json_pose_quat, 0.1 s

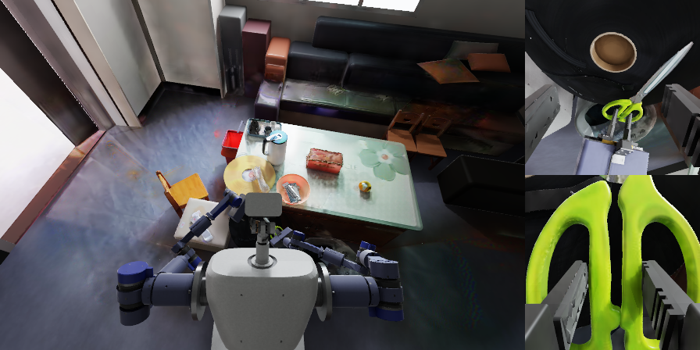R 436 -117 -3, 56 24 -79, 58 -80 16, 29. L 500 87 143, 0 -31 -95, 85 -50 16, 56. Camera -116 18 1504, 56 -2 -83, 0 -100 3
{"right": {"position": [0.436, -0.117, -0.003], "rotation": [0.023, -0.892, -0.317, -0.321], "gripper": 0.029}, "left": {"position": [0.500, 0.087, 0.143], "rotation": [0.138, 0.861, 0.483, -0.078], "gripper": 0.056}}

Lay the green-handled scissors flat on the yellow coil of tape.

{"right": {"position": [0.446, -0.126, 0.008], "rotation": [0.035, -0.875, -0.375, -0.303], "gripper": 0.000}, "left": {"rotation": [0.138, 0.862, 0.482, -0.078]}}
